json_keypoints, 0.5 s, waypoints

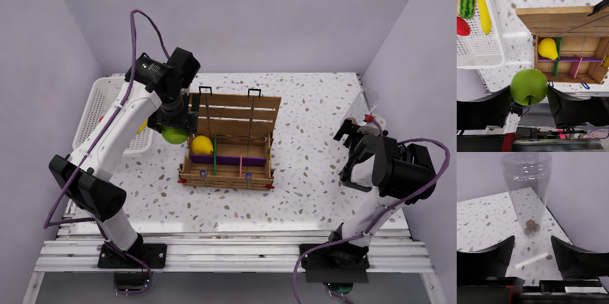R 419 -444 71, 94 -33 -13, -33 -94 -2, 86. L 304 164 241, 35 8 -93, -6 -99 -11, 76. Camera -118 14 850, 50 0 -87, 0 -100 0
{"right": {"points": [306.4, -404.2, 86.5, 436.4, -393.7, 71.9, 400.8, -493.8, 69.9]}, "left": {"points": [261.9, 153.9, 353.2, 301.5, 116.2, 236.0, 306.8, 211.8, 246.6]}}

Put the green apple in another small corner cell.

{"right": {"points": [306.3, -404.1, 86.6, 436.4, -393.2, 71.8, 400.5, -494.2, 69.7]}, "left": {"points": [237.5, 80.6, 292.9, 269.0, 76.6, 171.1, 284.3, 147.0, 196.7]}}
